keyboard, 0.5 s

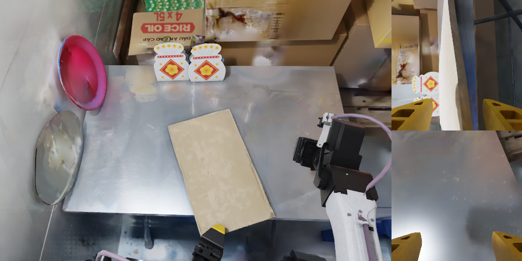R 277 696 299, 17 77 61, 96 0 -27, 61. L 31 815 118, 48 22 85, -4 97 -22, 43. Camera 825, -3 89 46, 100 4 0

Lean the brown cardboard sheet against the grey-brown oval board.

R> x1 L> d1 r1 w2 x16
